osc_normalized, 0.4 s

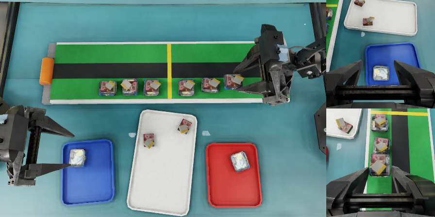R 117 -179 76, -1 68 -73, 100 4 3, 37. L -54 209 97, -2 -77 -64, -100 0 4, 58. Camera -133 0 685, 28 0 -96, 0 -100 0

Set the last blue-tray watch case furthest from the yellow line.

[0.010, 0.004, -0.072, 0.001, -0.004, -0.021, 1.00, -0.022, 0.042, -0.077, 0.019, -0.009, -0.026, -0.77]
